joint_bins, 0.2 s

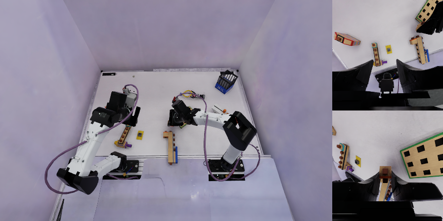R joints 46 97 57 -12 -4 43, 254 12 56, 36 48 -80, 17 -88 -45, 31. L joints -20 58 68 -66 0 0, 205 233 219, 53 -19 -83, -34 -94 0, 70. Camera -178 27 953, 51 1 -86, 0 -100 -2

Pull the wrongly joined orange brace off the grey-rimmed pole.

133 137 128 152 135 105 0 128 128 127 128 128 128 218
